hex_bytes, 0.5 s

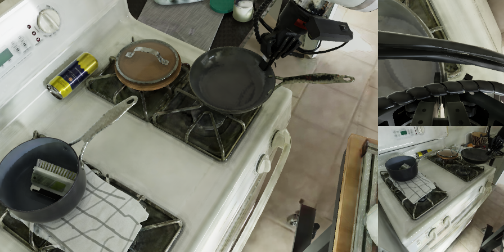R 188 666 619, -41 89 -21, 79 46 42, 5. Camera 785, 0 84 55, 100 0 0

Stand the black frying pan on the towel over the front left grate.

71F54A97B80E6ED5DDFF0
